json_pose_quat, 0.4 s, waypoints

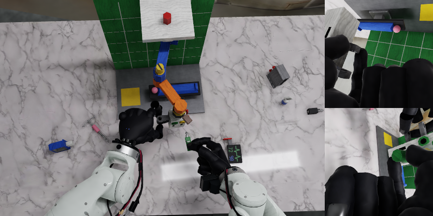R 349 -108 175, 64 76 12, -28 8 96, 13, tips -11 -144 194, 1 -154 180, -30 -137 94, -13 -136 82, 2 -128 80. L 420 -22 162, 15 -75 -65, 99 16 4, 16, tips -27 154 183, -18 167 177, -29 139 86, -18 136 76, 1 130 70. Camera 165 -24 1124, 29 0 -96, -2 -100 0
{"right": {"position": [0.349, -0.108, 0.175], "rotation": [0.348, 0.140, 0.647, 0.665], "gripper": 0.013, "thumb": [-0.011, -0.144, 0.194], "index": [0.001, -0.154, 0.180], "middle": [-0.030, -0.137, 0.094], "ring": [-0.013, -0.136, 0.082], "little": [0.002, -0.128, 0.080]}, "left": {"position": [0.420, -0.022, 0.162], "rotation": [0.331, 0.593, 0.687, -0.257], "gripper": 0.016, "thumb": [-0.027, 0.154, 0.183], "index": [-0.018, 0.167, 0.177], "middle": [-0.029, 0.139, 0.086], "ring": [-0.018, 0.136, 0.076], "little": [0.001, 0.130, 0.070]}}

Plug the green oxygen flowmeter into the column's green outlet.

{"right": {"position": [0.353, -0.089, 0.183], "rotation": [0.338, 0.164, 0.624, 0.685], "gripper": 0.000, "index": [0.001, -0.154, 0.181]}, "left": {"rotation": [0.330, 0.593, 0.688, -0.257], "gripper": 0.000}}
